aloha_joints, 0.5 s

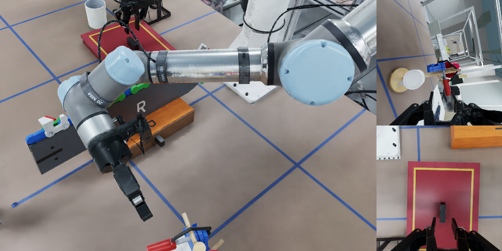R joints 28 -95 127 -81 109 -16, 292 -352 120, 1 0 -100, 100 -7 1, 41. L joints -47 -165 -38 -51 -66 150, 745 340 258, 11 95 -28, 25 24 94, 44. Camera 936 621 904, -47 -46 -75, -75 66 7
[-0.829, -2.875, -0.666, -0.896, -1.154, 2.619, 0.50, 0.486, -1.656, 2.222, -1.415, 1.895, -0.285, 0.47]

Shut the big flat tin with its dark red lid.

[-0.829, -2.875, -0.666, -0.896, -1.154, 2.619, 0.50, 0.516, -1.657, 2.296, -1.495, 1.915, -0.308, 0.47]
